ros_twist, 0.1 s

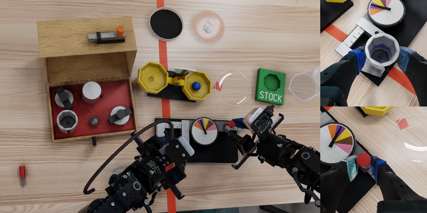R 277 -136 48, 52 48 -71, 68 -74 0, 16. L 224 0 55, 44 -64 -63, -82 -58 1, 40. Camera 152 207 873, 20 -20 -96, -4 -98 20

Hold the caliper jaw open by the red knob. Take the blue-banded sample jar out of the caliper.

right_twist: {linear: {x: -0.009, y: -0.047, z: -0.008}, angular: {x: -0.09, y: 0.00, z: -0.09}}
right_gripper: {position: 0.000}
left_twist: {linear: {x: 0.000, y: 0.000, z: 0.000}, angular: {x: 0.00, y: 0.00, z: 0.00}}
left_gripper: {position: 0.000}
